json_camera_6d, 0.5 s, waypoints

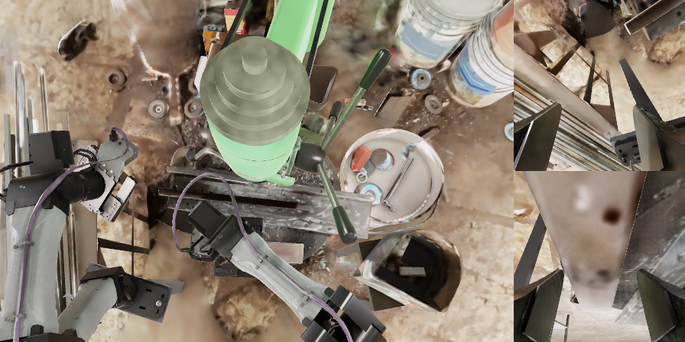R -1 185 926, 4 26 97, 5 -97 25, 78. L -314 48 849, 27 -7 96, 78 61 -17, 75. Camera 965, 0 -26 -96
{"right": {"position": [-0.001, 0.185, 0.926], "rotation": [-0.998, -0.039, 0.052, 0.051, -0.966, 0.255], "gripper": 0.078}, "left": {"position": [-0.314, 0.048, 0.849], "rotation": [0.573, -0.790, -0.216, 0.775, 0.609, -0.170], "gripper": 0.075}}

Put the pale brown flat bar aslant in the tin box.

{"right": {"position": [0.006, 0.194, 0.933], "rotation": [-0.996, -0.031, 0.079, 0.052, -0.960, 0.274], "gripper": 0.078}, "left": {"position": [-0.314, 0.048, 0.850], "rotation": [0.573, -0.790, -0.216, 0.775, 0.609, -0.170], "gripper": 0.076}}
